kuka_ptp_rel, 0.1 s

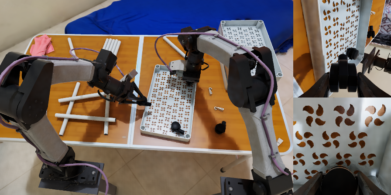R joints 27 142 118 -67 0 -57, 422 -96 25, -1 0 -100, 100 -10 -1, 40. L joints -15 102 53 -29 53 -16, 272 100 87, -8 -81 -59, -4 -59 81, 32. Camera -78 0 731, 49 10 -87, 11 -99 -5

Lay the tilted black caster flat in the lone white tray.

R: GRIP(38.4)
L: GRIP(27.9)
